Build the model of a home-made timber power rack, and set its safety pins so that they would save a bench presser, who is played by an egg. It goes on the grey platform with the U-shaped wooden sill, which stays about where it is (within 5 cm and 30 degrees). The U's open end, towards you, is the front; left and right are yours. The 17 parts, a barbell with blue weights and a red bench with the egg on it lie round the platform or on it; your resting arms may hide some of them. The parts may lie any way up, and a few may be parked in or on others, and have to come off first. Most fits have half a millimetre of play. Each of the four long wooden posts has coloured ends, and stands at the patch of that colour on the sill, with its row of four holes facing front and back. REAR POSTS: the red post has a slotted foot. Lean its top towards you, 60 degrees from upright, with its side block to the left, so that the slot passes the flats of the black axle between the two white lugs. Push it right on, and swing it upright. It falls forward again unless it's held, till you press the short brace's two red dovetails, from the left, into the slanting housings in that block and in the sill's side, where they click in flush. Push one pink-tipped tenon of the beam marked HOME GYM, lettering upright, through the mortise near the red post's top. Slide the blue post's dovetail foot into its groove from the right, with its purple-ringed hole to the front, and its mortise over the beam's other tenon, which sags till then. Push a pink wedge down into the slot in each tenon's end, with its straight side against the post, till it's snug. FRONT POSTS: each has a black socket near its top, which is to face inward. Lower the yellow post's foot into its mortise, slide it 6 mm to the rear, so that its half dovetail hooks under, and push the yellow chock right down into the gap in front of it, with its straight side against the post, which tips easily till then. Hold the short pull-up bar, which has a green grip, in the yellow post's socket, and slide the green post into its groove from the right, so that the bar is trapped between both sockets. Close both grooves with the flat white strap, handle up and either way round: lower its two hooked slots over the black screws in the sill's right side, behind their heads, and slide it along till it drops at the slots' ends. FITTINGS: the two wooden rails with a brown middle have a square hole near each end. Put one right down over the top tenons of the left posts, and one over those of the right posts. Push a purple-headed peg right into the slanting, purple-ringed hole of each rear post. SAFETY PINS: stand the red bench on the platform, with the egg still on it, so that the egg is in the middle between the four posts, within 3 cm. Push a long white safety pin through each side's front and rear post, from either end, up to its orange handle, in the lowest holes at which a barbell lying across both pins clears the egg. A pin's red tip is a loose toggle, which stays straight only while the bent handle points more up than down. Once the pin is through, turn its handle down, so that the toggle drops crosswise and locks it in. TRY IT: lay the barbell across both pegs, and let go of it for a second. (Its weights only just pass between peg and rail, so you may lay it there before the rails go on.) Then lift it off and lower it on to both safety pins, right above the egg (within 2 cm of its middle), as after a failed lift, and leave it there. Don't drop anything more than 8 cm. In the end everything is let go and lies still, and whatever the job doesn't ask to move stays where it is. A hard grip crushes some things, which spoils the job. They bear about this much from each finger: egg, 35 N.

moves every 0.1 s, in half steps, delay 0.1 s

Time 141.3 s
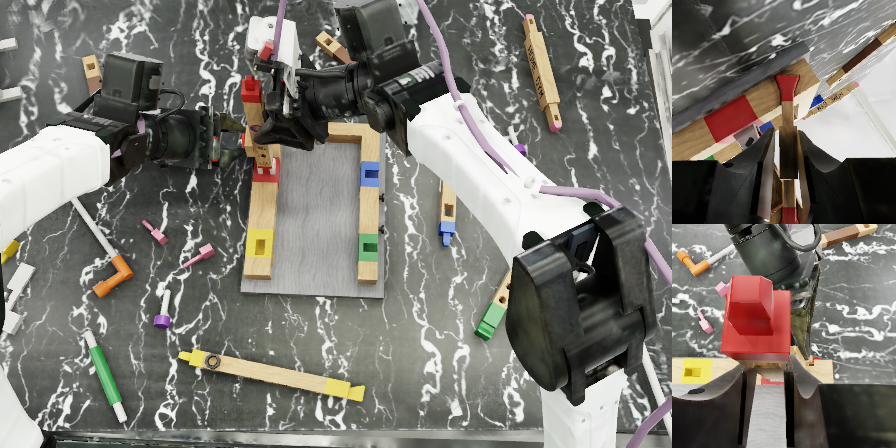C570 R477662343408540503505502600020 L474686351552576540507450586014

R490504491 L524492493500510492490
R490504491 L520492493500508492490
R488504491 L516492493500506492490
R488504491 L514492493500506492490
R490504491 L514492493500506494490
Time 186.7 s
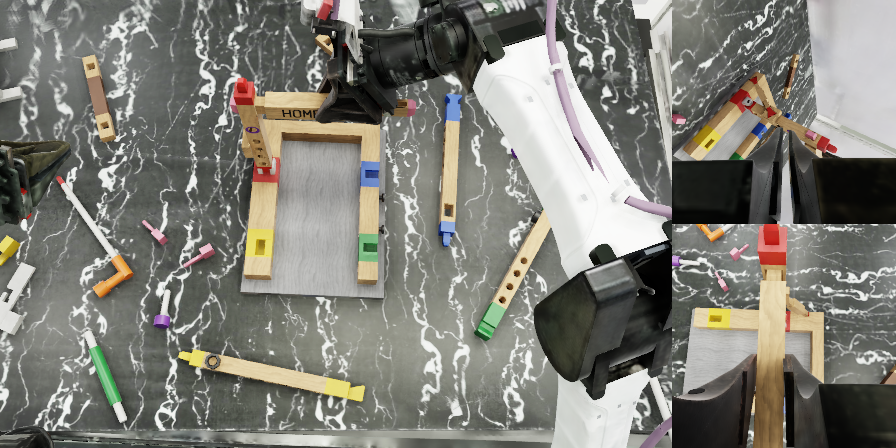C570 R495646341414550501502501600020 L430639324514558581517418555000

R474502503496502498490
R476504503
R478504505
R480506507
R482506507
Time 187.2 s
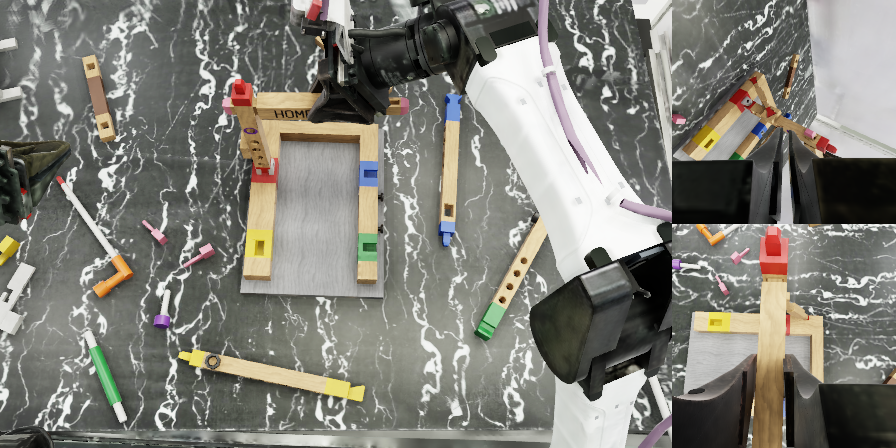C570 R494646341414551501502502600020 L430639324514558581517418555000

R484506507
R484506507
R484506507
R486506507
R486506507
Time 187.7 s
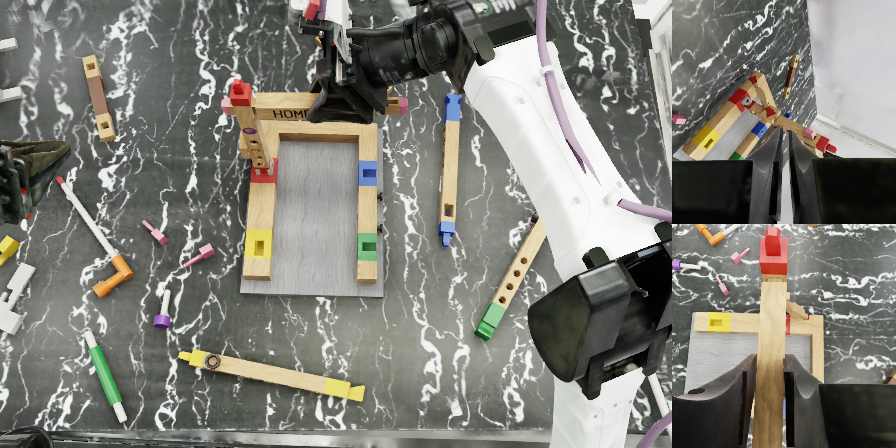C570 R494646341414551501502502600020 L430639324514558581517418555000

R486506507
R486506507
R486506507
R486506507
R486506507
R482502507500494508490
R478496505503486514490
R474498497501494514490
R471498489501502514490
R476504493501502516490
R482506497503500516490
R484500499500492506490
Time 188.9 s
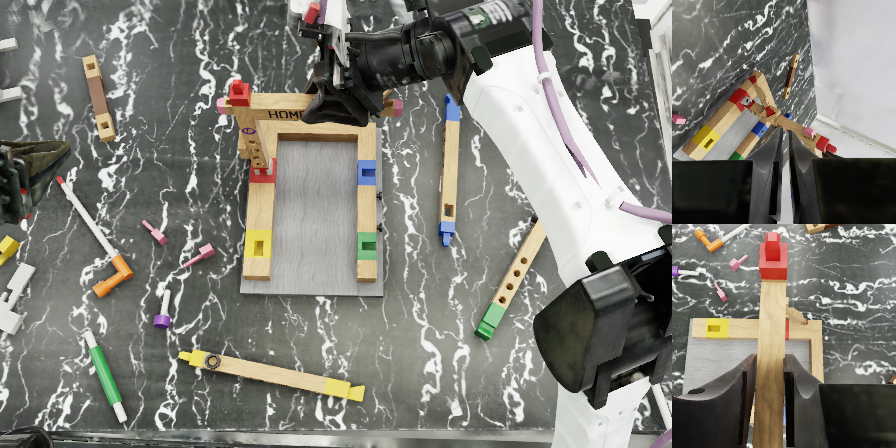C570 R492646341412548503503501600020 L430639324514558581517418555000

R480492499500484498490
R480490495498488498490
R479492489498494498490
R490498491500498508490
R496502496499498514490
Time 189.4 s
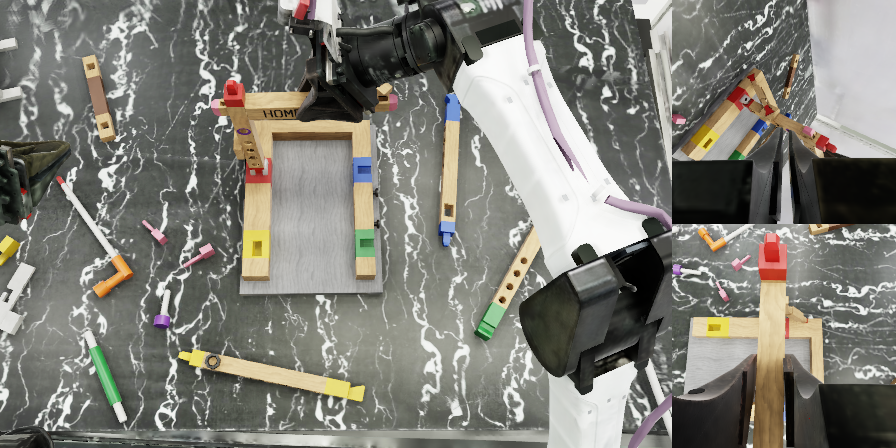C570 R490646341413550499500501600020 L430639324514558581517418555000

R498504498499496516490
R496500502499492512490
R494496504498490508490
R492496498498494506490
R490498493496498504490
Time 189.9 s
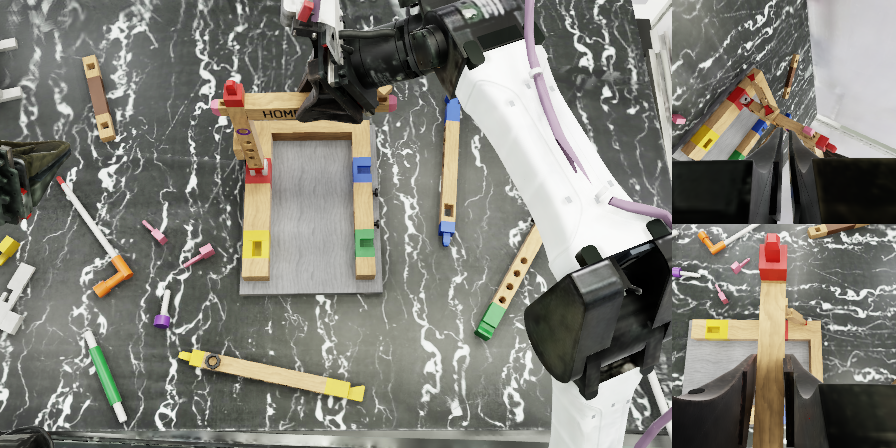C570 R490646341413549499499501600020 L430639324514558581517418555000

R492498492498500506490
R492500492498498506490
R492500492
R492500492
R492500492
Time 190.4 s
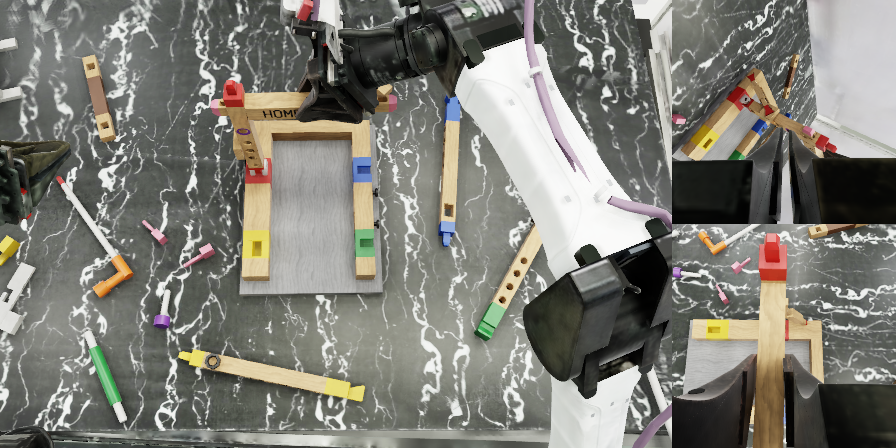C570 R490646341412548500500501600020 L430639324514558581517418555000

R492500492
R492500492
R492500492
R492500492
R492500492
R492500492
R492500492
R492500494
R492500492
R494500498
R498502504500500506490
R502504504499500510490
R508508504499500512490
R510508505497500514490
R514510505495500514490
R518510505493502514490
R520510505495502512490
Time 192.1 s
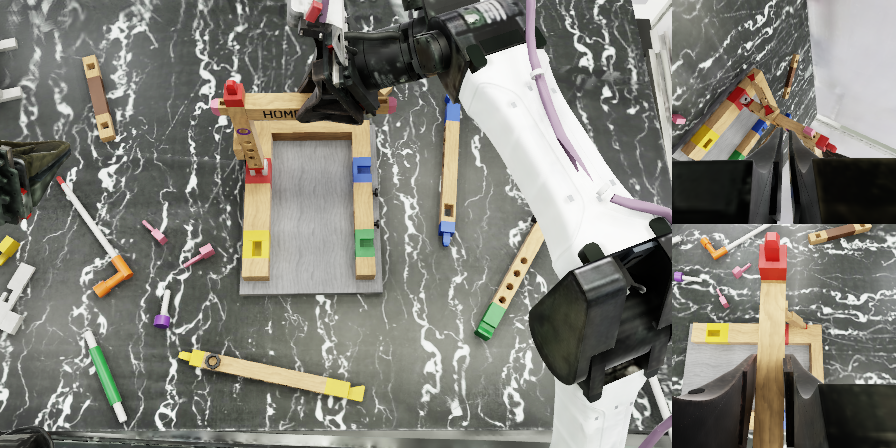C570 R491647341410544499499501600020 L430639324514558581517418555000

R520510505495504510490
R518508505494504506490
R518508503494504504490
R518508505494504504490
R518508505494504504490
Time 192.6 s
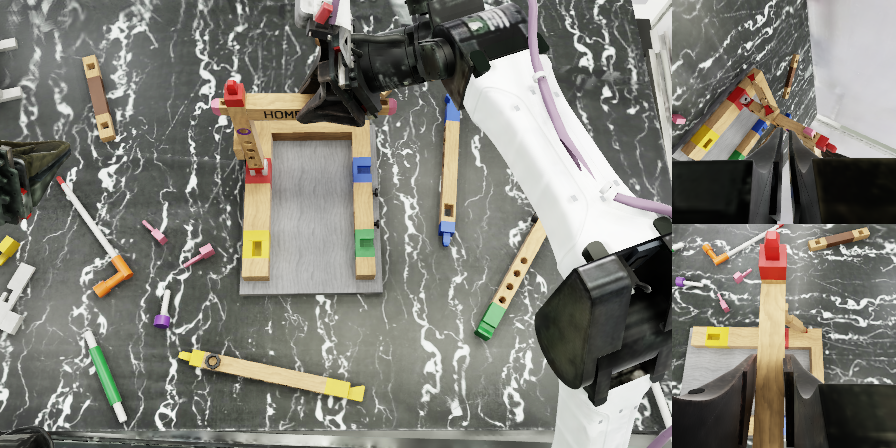C570 R491647341409541499499501600020 L430639324514558581517418555000

R518508505494504502490
R518508503494504502490
R516508503494504500490
R516506503496504498490
R512506503496504496490
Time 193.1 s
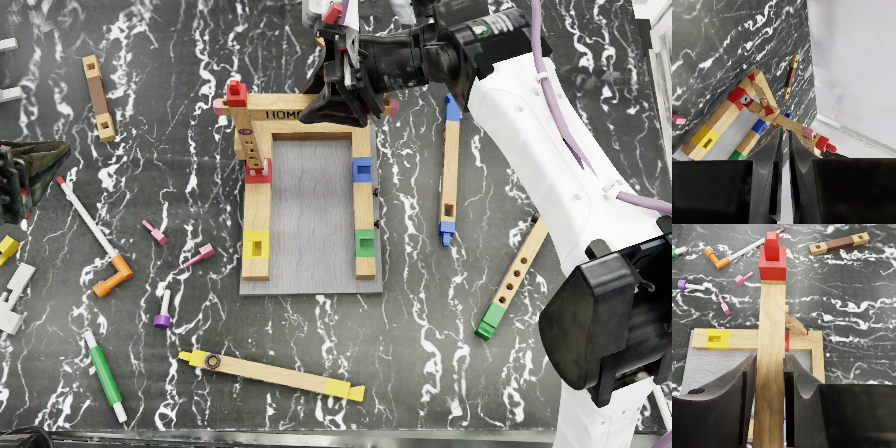C570 R492647341407538498498502600020 L430639324514558581517418555000

R510506501498504496490
R510506501498504496490
R508504502498504496490
R508504502
R506506502
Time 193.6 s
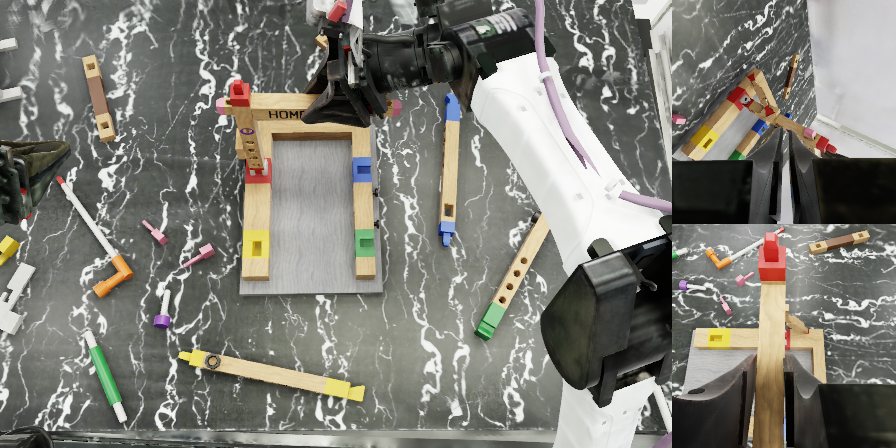C570 R492647341407538498500503600020 L430639324514558581517418555000

R504504502
R504504502
R504504502
R504504502
R504504502
R504504502
R502506502
R502504502
R502504502
R502504502
R500504502
R494502500502498500514
R486500499504496502511
R486500499504496502509
R485502511508498504500
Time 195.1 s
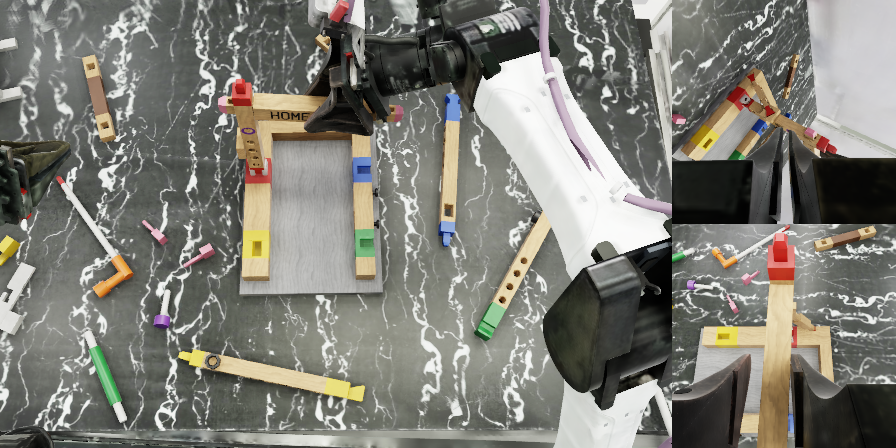C570 R493646339408538497499506600031 L430639324514558581517418555000

R487504515508498502500
R487504515508498502500
R489492513508498504500
R491478510508498504500
R495466510508498502500
R497454510508498502500
R499450510506498502500
R501458510
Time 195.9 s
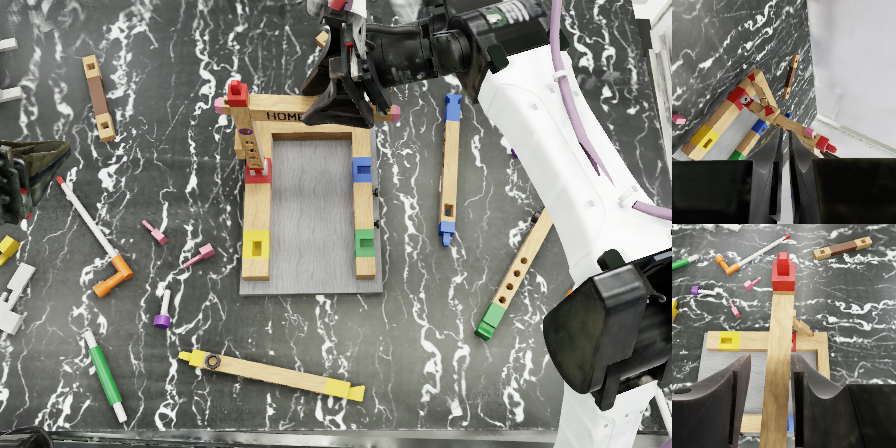C570 R492638338407537496498504600031 L430639324514558581517418555000

R516466509502510494500
R531472510497520488500
R552490507495536480500
R570490506497546474500
R587504512498556470500
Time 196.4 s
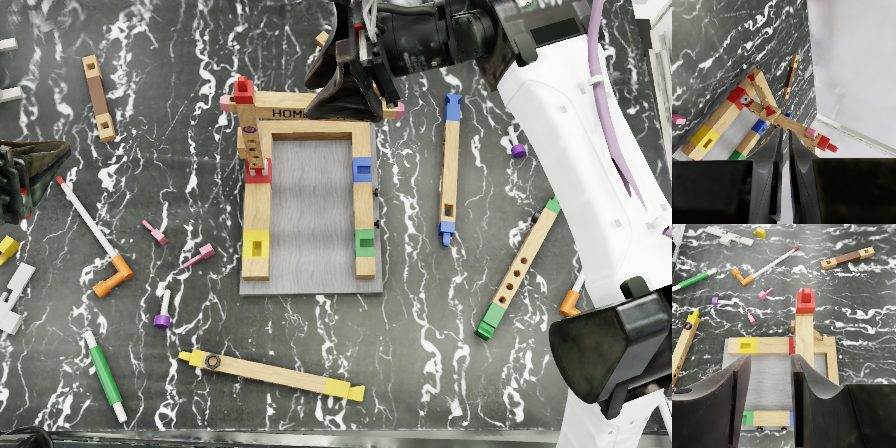C570 R496629332408539499503510599031 L430639324514558581517418555000

R594516527502560468500
R594544539500564466500
R593560553500566466500
R593570561502566468500
R594566567504566468500
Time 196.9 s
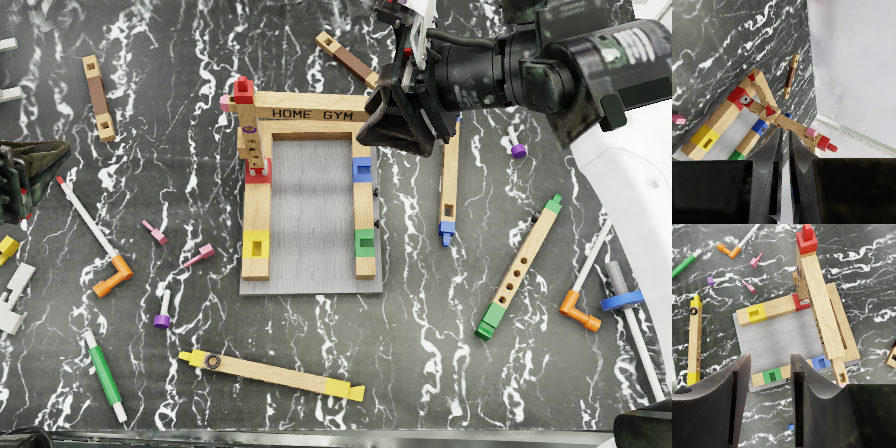C570 R511630326418553521532513594031 L430639324514558581517418555000

R594564571506568470500
R594564575508568470500
R594570577509568472500
R594570581511568471500
R590574586511568473500
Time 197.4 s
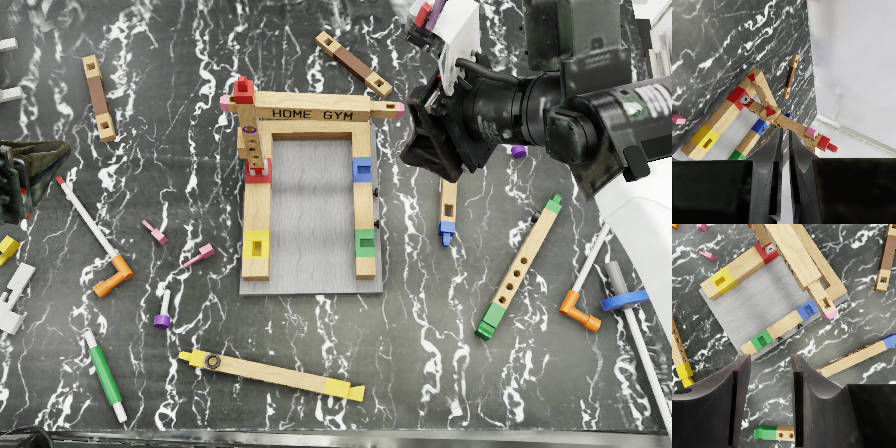C570 R525642327438567541563511577031 L430639324514558581517418555000

R589574588511570473500
R587576592511570475500
R587576594513572477500
R581578596515572479500
R575584598515572479500
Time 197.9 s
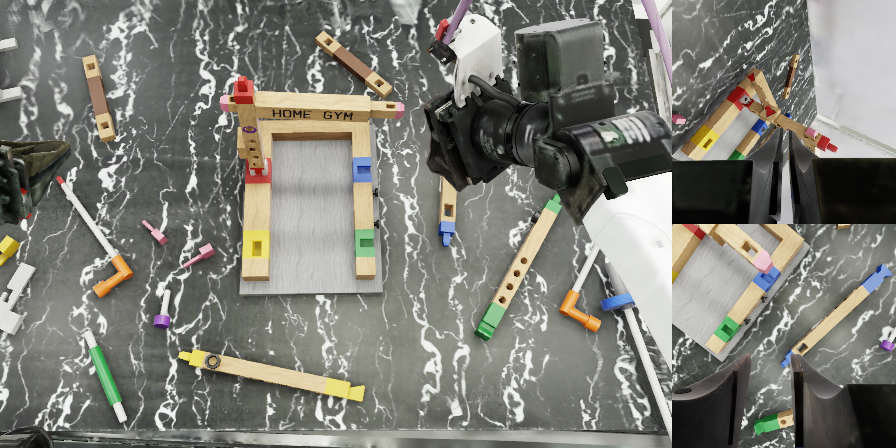C570 R535655331460575553584506553031 L430639324514558581517418555000

R561562589515558483500
R553570591515556485500
R551584590513558485500
R548594586513558487500
R544596582511558487500
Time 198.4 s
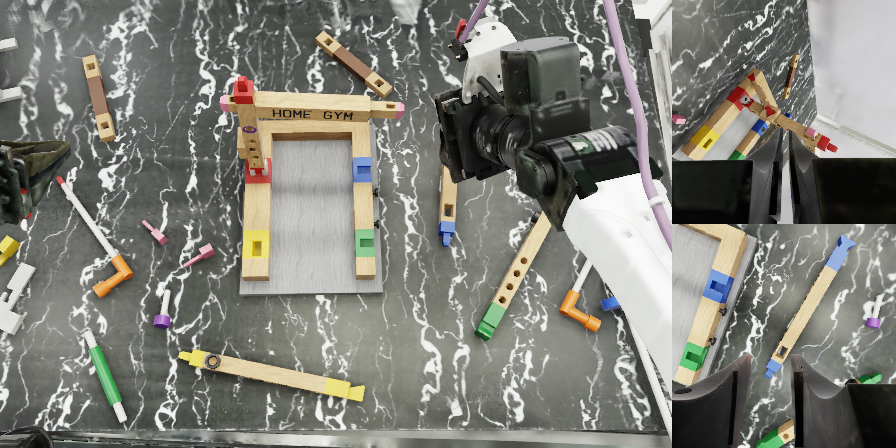C570 R541665338477576561595503532031 L430639324514558581517418555000

R538584576513552489500
R532570576518548491500
R530562571518542491500
R529562565518540491500
R527562561518538491500
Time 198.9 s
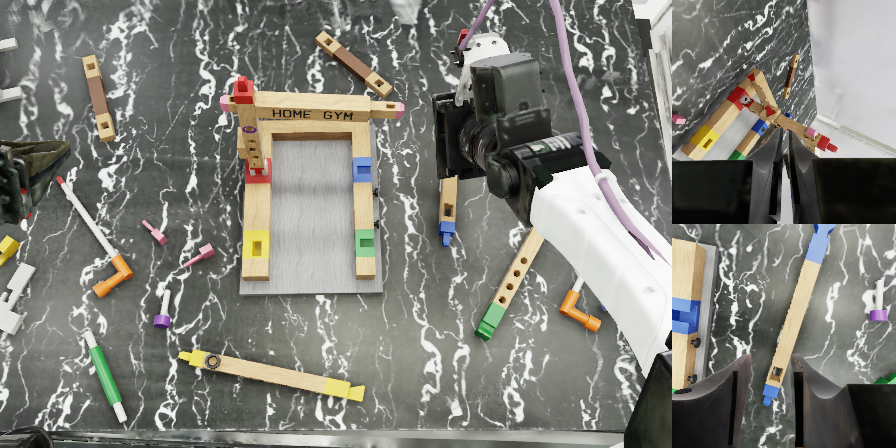C570 R542676343488576564599503514031 L430639324514558581517418555000

R527564557516536491500
R525562555516534491500
R527558553516532491500
R527554549515530489500
R526548545515528489500
